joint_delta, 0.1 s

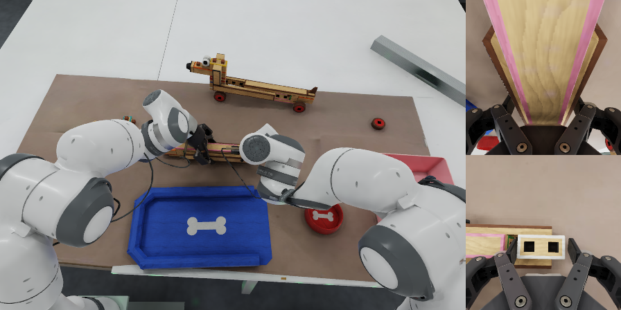R joints 29 18 3 -119 -49 157 74, 574 -50 50, 52 0 -85, 3 -100 1, 74. L joints -33 23 7 -113 -48 137 -77, 569 86 19, -1 -51 -86, 100 -1 0, 81. Camera 0 -1 975, 51 1 -86, 6 -100 2

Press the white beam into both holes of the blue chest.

R499498503504514496495501 L501495501500501499497502
